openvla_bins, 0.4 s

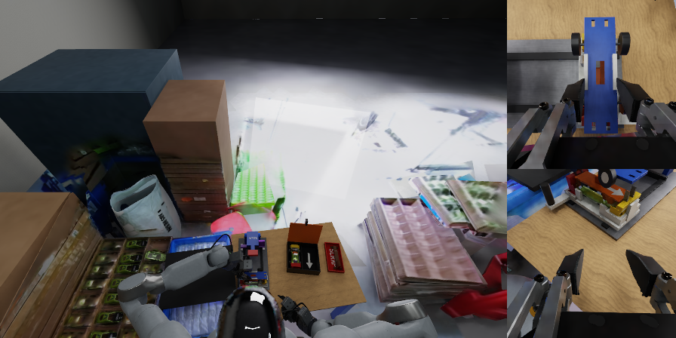R 116 681 1176, -58 -1 82, 71 -50 50, 51. L -17 574 1230, 51 60 62, 2 71 -70, 40. Camera 1436, 0 -71 -71

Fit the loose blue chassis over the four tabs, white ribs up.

127 128 128 128 128 128 135 128 133 134 128 128 128 76
